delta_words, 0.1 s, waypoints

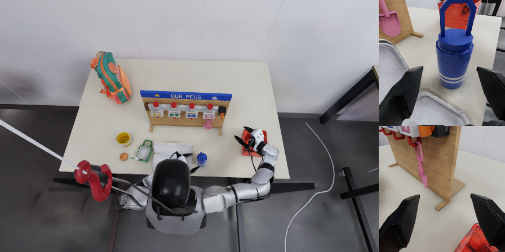R 259 912 434, -67 21 71, 72 -1 69, 62. L 35 1004 318, 86 26 44, 45 3 -89, 66. Camera 1069, 1 89 46, 100 -1 0

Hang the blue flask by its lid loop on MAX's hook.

R up 4 away 1 tipaway 1 open 1 L right 4 down 1 near 6 tipnear 1 tipright 1 open 1
